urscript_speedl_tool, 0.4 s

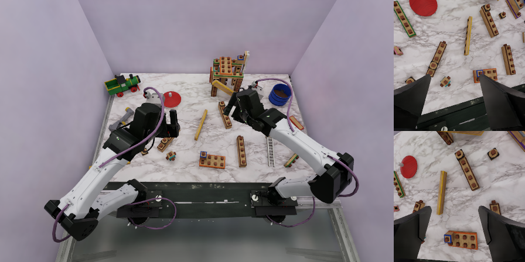R 184 715 493, -8 63 78, 92 34 -18, 87. L -101 667 394, 29 57 77, 96 -22 -19, 87. Camera 939, 2 87 48, 100 -2 0

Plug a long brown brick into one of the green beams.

speedl(in_tool([0.000, 0.103, 0.042, -0.23, -0.17, -0.11]), a=5) # right
rq_move(0) # right
speedl(in_tool([-0.008, 0.005, 0.092, -0.31, 0.16, 0.40]), a=5) # left
rq_move(36) # left
